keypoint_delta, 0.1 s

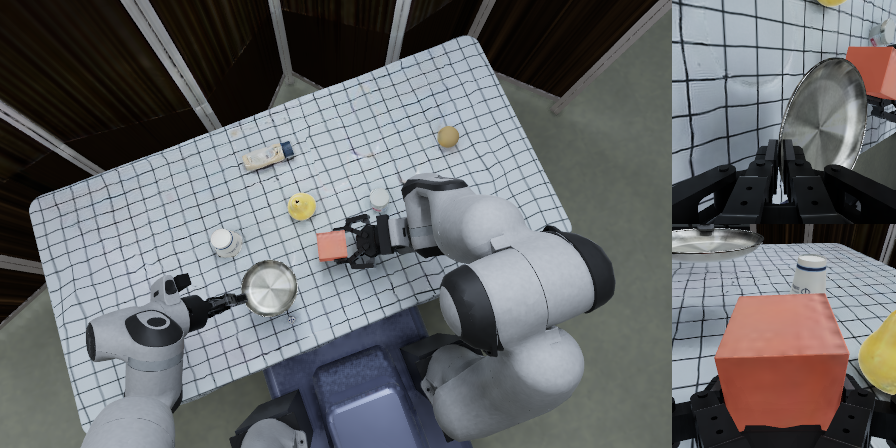R 5 1126 187, -92 37 -9, -11 -4 99, 63. L -228 1059 48, 64 73 26, 68 -68 26, 4. Camera 1199, 0 98 21, 100 0 0

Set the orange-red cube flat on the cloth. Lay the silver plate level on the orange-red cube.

R508543459497498516502504481 L500504502497503497503497500
